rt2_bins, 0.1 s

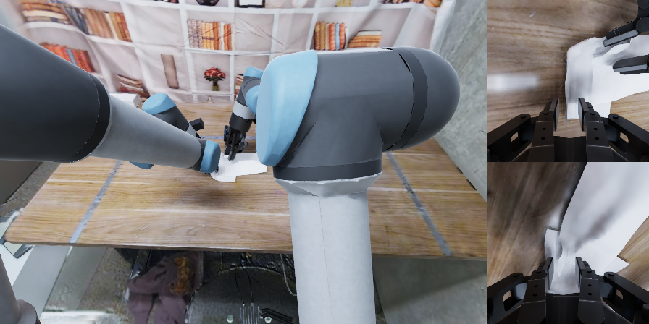R 633 80 41, -27 32 -91, -85 -53 7, 27. L 561 141 35, 4 -38 -92, 8 -92 38, 24. Camera 46 12 627, 68 2 -73, 2 -100 -1

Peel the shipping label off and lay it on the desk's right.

0 128 128 128 128 128 128 174 128 128 128 128 128 128 183
